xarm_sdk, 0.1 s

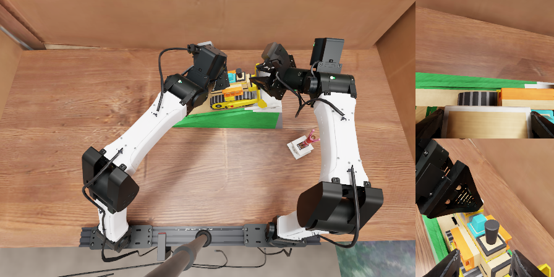R 438 -175 286, 50 71 -49, 85 -50 15, 36. L 480 -54 224, 69 -23 -68, -2 -95 31, 63. Camera 53 -33 850, 33 0 -95, -1 -100 0
right.set_servo_cartesian([437.7, -174.6, 286.0, 163.4, -59.3, 74.1])
right.set_gripper_position(350)
left.set_servo_cartesian([480.3, -53.9, 223.9, 155.7, -41.5, 15.7])
left.set_gripper_position(612)

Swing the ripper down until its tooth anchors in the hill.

right.set_servo_cartesian([451.7, -174.6, 273.9, 163.2, -58.1, 73.2])
left.set_servo_cartesian([480.2, -54.1, 223.9, 155.7, -41.4, 15.6])
left.set_gripper_position(211)
